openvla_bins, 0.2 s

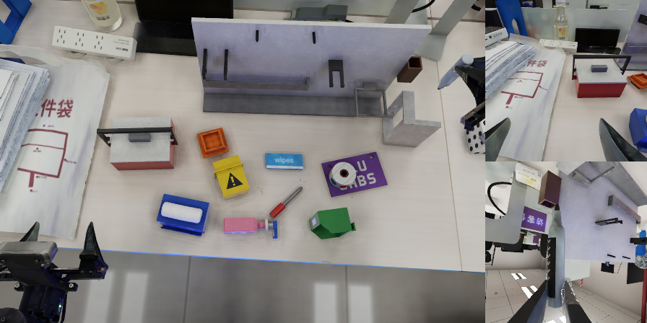R 334 -142 567, -44 -56 70, -82 57 -6, 17. L -300 114 635, 0 -84 55, 100 -1 0, 88. Camera 759, 1 -31 -95

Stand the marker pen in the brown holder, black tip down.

131 103 138 119 109 146 5 128 128 128 128 128 128 255
